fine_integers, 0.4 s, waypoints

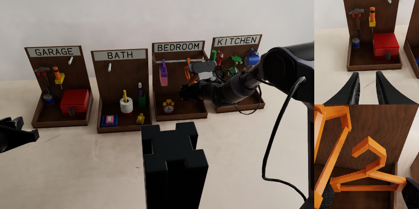R 526 -186 77, 84 17 -52, 19 -98 0, 78. L 278 300 189, 94 -1 -34, -1 -100 0, 19. Camera -132 -8 579, 76 -5 -65, -7 -100 0
52621,-18640,7663,-26475,-2547,-14802,7809,27769,30000,18926,25683,-77,18044,1869

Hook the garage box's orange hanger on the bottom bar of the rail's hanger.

53160,-18613,7802,-26382,-2580,-14992,6765,27762,29983,18913,25682,-87,18037,1834
